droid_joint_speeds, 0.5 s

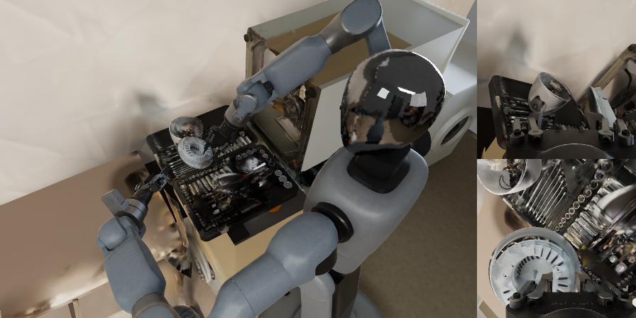R joints -105 -76 74 104 -112 18 22, 504 67 259, 34 38 -86, -82 -32 -47, 31. L joints -18 -10 63 -92 -103 19 38, 556 237 273, 53 -81 -27, -60 -58 56, 62. Camera -125 568 1133, 46 -48 -75, -72 -69 0

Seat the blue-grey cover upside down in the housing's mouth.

[-0.05, 0.05, 0.06, 0.00, -0.06, 0.06, 0.02, 1.00, 0.12, 0.23, 0.07, -0.21, -0.60, 0.06, 0.00, 0.40]
